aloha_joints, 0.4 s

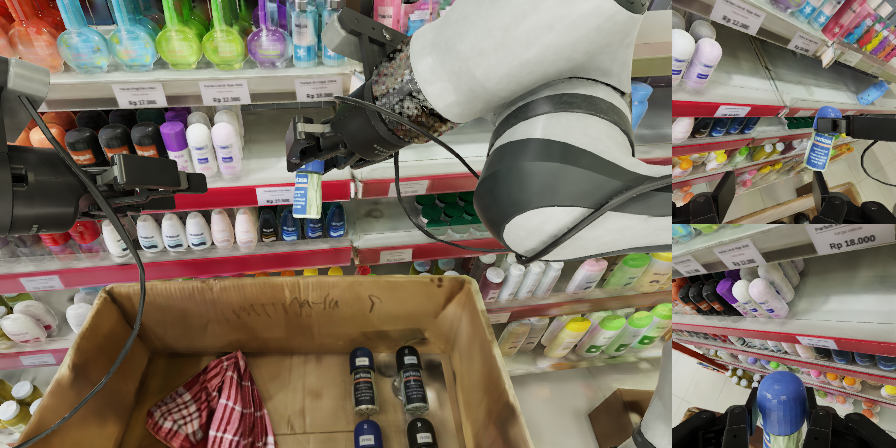R joints 71 -34 -13 -140 -21 150 57, 306 -27 494, 44 56 -70, 36 -83 -44, 41. L joints -33 -68 -26 -161 -41 153 -24, 236 112 509, 56 -66 -50, -33 -74 59, 68. Camera -120 -45 792, 72 -3 -69, -4 -100 0
[-0.573, -1.181, -0.455, -2.813, -0.712, 2.677, -0.416, 0.76, 1.238, -0.599, -0.222, -2.438, -0.368, 2.617, 0.988, 0.46]

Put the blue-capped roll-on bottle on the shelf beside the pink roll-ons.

[-0.593, -1.203, -0.434, -2.838, -0.706, 2.669, -0.374, 0.75, 0.764, -0.546, 0.168, -2.473, -0.973, 2.842, 1.447, 0.02]
